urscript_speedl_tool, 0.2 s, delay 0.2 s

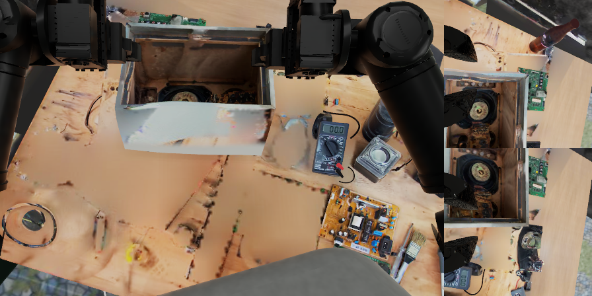R 98 691 432, -7 90 42, 100 7 1, 40. L -190 675 434, -4 90 42, 100 4 1, 41. Camera 975, 0 93 36, 100 0 0

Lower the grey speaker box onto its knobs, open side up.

speedl(in_tool([0.000, 0.000, 0.000, 0.00, 0.00, 0.00]), a=5) # right
rq_move(140) # right
speedl(in_tool([0.002, 0.001, 0.000, -0.01, 0.00, 0.00]), a=5) # left
rq_move(139) # left
